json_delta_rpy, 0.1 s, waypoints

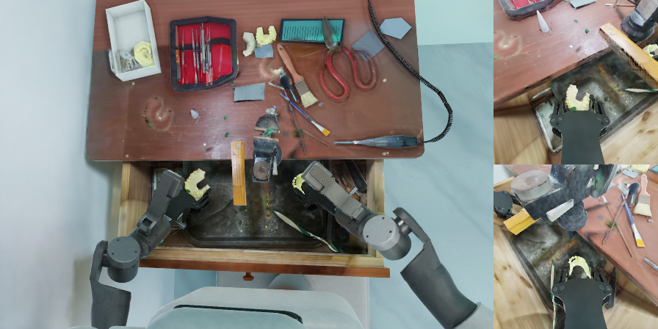R 284 -57 -52, 48 56 -67, 76 -65 0, 45. L 278 197 -64, 62 -36 -69, -51 -86 -1, 57. Camera 166 -68 952, 16 14 -98, 1 -99 -14

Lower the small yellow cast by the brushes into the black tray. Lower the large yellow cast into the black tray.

{"right": {"position": {"x": 34.5, "y": 18.4, "z": -76.5}, "rotation": {"roll": -3.3, "pitch": 2.7, "yaw": -3.6}, "grip": 0.56}, "left": {"position": {"x": 20.7, "y": -20.2, "z": -58.3}, "rotation": {"roll": 1.2, "pitch": 3.5, "yaw": 1.9}, "grip": 0.63}}
